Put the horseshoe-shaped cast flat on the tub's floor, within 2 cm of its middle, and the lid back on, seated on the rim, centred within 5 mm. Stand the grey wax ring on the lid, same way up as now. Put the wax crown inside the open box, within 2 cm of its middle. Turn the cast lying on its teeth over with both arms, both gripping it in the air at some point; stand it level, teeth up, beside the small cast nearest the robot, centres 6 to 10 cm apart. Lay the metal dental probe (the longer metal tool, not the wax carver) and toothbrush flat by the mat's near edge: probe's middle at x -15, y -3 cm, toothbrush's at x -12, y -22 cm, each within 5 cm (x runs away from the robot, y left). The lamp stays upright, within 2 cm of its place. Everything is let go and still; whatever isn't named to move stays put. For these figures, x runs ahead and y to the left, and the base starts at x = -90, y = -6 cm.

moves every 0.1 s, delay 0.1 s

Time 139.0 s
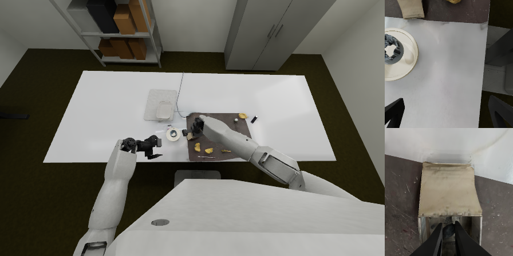C569 R507724320484599495471500596014e593641252 L453697289557582508515500401089e424639177 E500569

R499503500
hold
R499499500500500500514
R500499500500500500507
hold
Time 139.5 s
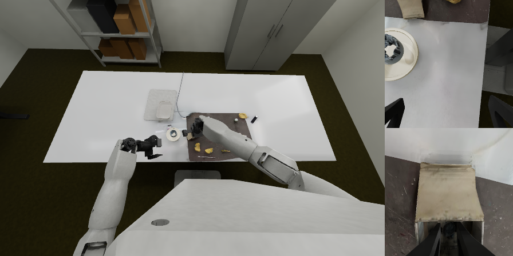C569 R507725320484599495471500596020e593642252 L453697289557582508515500401089e424639177 E500569

hold
hold
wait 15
R500486500
R500473500
R502468499
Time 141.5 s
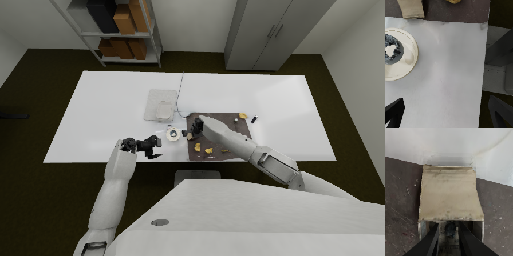C569 R506723319483598494470501596021e594641251 L453697289557582508515500401089e424639177 E500569

R507469502
R521471495499504504510
R533471489498507508510
R541479484498508508516
R541488480497507506511
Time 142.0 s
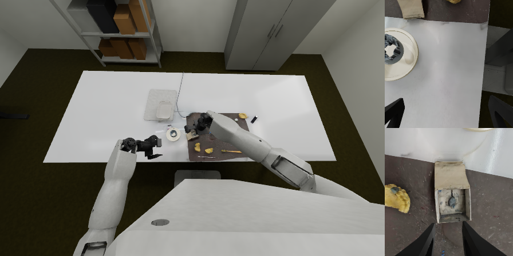C569 R513705318474596496476498597032e605639248 L453697289557582508515500401089e424639177 E500569

R531490479497505506506
R527486481498504506511
R527484484498505507511
R526485486498505506506
R521493490499503503500
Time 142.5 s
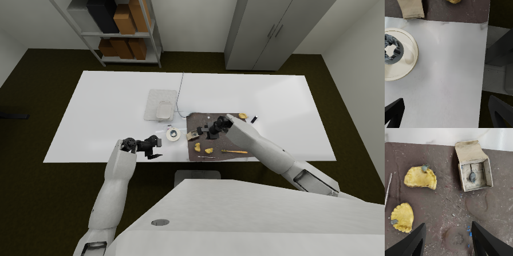C569 R527698310462592496486499599049e621637234 L453697289557582508515500401089e424639177 E500569

R515495489498502502511
R511493490498502503511
R511491492499502504506
R513494495500502502500
R511496494499502501500
